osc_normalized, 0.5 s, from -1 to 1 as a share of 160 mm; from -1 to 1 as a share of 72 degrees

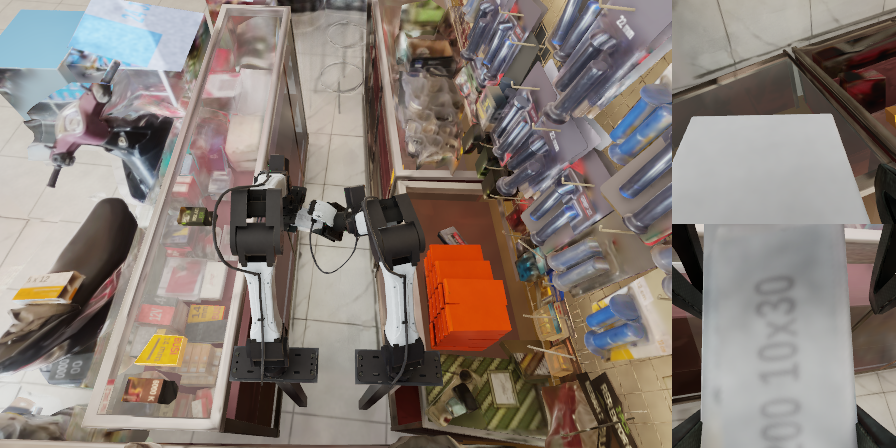R 421 67 144, 31 73 -61, 95 -20 24, 58. L 438 131 156, 21 -21 -96, 95 -20 25, 93. Camera -154 13 1119, 51 0 -86, 2 -100 2

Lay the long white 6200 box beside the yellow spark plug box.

[0.002, -0.001, 0.001, -0.002, -0.001, -0.001, 0.24, -0.010, 0.005, -0.004, 0.001, -0.004, -0.001, -0.69]
